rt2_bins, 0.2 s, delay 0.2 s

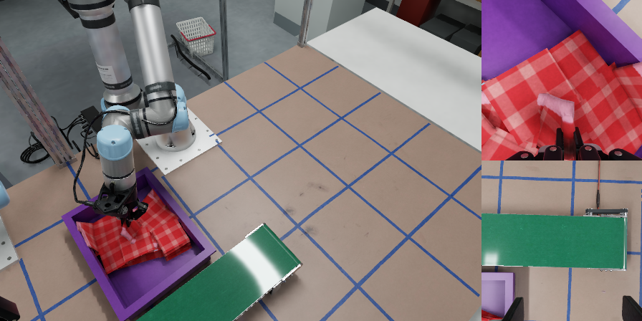R 520 -226 380, 14 -1 -99, 3 -100 2, 88. L 258 54 90, 6 -22 -97, -71 -69 12, 12. Camera 819 26 956, -48 39 -79, 63 78 0

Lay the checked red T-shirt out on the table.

0 128 128 128 128 128 128 0 131 129 171 126 118 148 255
